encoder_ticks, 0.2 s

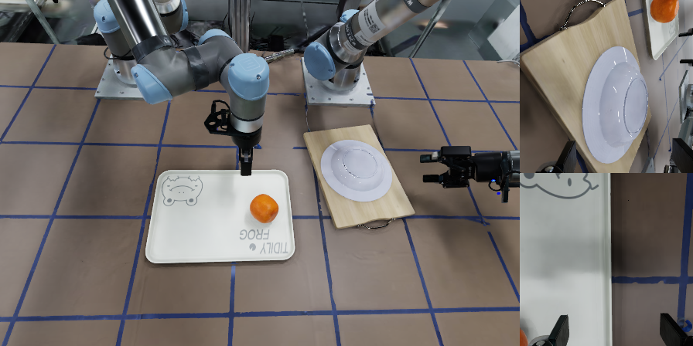R joints 121 -69 109 -130 -91 120, 406 22 65, 0 -1 -100, -100 -2 0, 85. L joints -45 -121 -91 -110 69 76, 450 502 107, -28 -78 -56, -18 -53 83, 88. Camera 814 17 710, -50 6 -87, 2 100 6
3424,1260,3287,574,1013,3408,85,1536,667,1012,795,2835,2913,88

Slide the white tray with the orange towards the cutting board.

3424,1242,3272,606,1013,3408,87,1536,667,1012,795,2835,2913,87
